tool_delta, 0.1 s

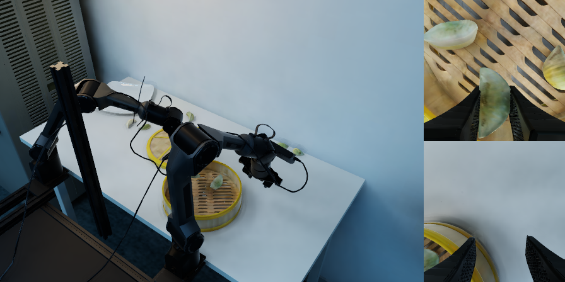R 152 880 881, 7 92 39, 80 18 -57, 51. L -67 909 935, 23 97 -3, -75 16 -64, 26. Camera 978, 0 63 77, 100 0 0

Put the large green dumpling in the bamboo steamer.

R571515532514512483507 L508495522502499499474
